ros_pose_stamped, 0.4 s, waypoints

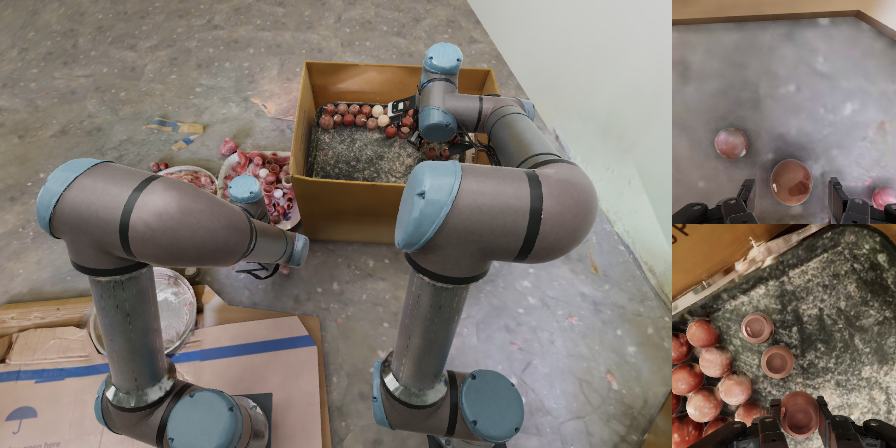R 677 -250 286, 18 -2 -98, -76 63 -15, 31. L 492 207 56, 0 0 -100, 26 96 0, 62. Camera -80 14 1112, 52 -2 -85, -6 -100 -2
right_pose: {position: {x: 0.6769, y: -0.2503, z: 0.2863}, orientation: {x: -0.427, y: 0.899, z: -0.048, w: 0.078}}
right_gripper: {position: 0.0308}
left_pose: {position: {x: 0.4922, y: 0.2069, z: 0.0557}, orientation: {x: -0.132, y: -0.991, z: -0.002, w: 0.000}}
left_gripper: {position: 0.0615}

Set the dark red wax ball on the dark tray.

right_pose: {position: {x: 0.6810, y: -0.2507, z: 0.2649}, orientation: {x: -0.427, y: 0.900, z: -0.049, w: 0.078}}
right_gripper: {position: 0.0000}
left_pose: {position: {x: 0.4933, y: 0.2059, z: 0.0273}, orientation: {x: -0.132, y: -0.991, z: -0.002, w: 0.000}}
left_gripper: {position: 0.0610}
